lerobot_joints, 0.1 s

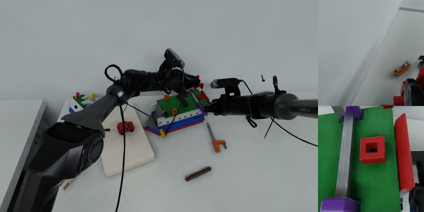R joints 12 125 -77 83 13 -82, 524 -145 57, 63 34 -70, 31 -93 -18, 10. L joints -19 148 -127 -85 48 97, 547 -77 161, 35 -89 -28, -93 -37 0, 9. Camera 37 36 585, 68 1 -73, -1 -100 -3
{"right_j1.pos": 12.0, "right_j2.pos": 125.0, "right_j3.pos": -76.5, "right_j4.pos": 82.9, "right_j5.pos": 12.8, "right_j6.pos": -81.5, "right_grip.pos": 10, "left_j1.pos": -18.7, "left_j2.pos": 148.4, "left_j3.pos": -127.3, "left_j4.pos": -84.6, "left_j5.pos": 47.6, "left_j6.pos": 97.4, "left_grip.pos": 9}

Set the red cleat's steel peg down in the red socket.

{"right_j1.pos": 12.0, "right_j2.pos": 125.0, "right_j3.pos": -76.5, "right_j4.pos": 82.9, "right_j5.pos": 12.8, "right_j6.pos": -81.5, "right_grip.pos": 0, "left_j1.pos": -19.5, "left_j2.pos": 149.8, "left_j3.pos": -128.9, "left_j4.pos": -85.9, "left_j5.pos": 48.8, "left_j6.pos": 98.6, "left_grip.pos": 0}
